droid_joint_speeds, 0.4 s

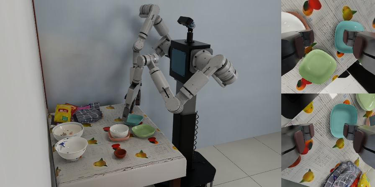R joints 50 103 107 103 -147 -25 32, 380 -109 103, 14 33 -93, 65 68 34, 93. L joints -135 -95 139 -106 -40 114 -35, 505 71 104, 12 -31 -94, -64 -76 16, 94. Camera 993 1673 881, -32 -88 -34, -94 35 0

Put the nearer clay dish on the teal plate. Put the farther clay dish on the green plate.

[0.05, -0.04, -0.04, 0.01, -0.03, -0.07, 0.00, 0.00, -0.04, 0.05, -0.03, -0.01, -0.07, 0.00, 0.02, 0.01]
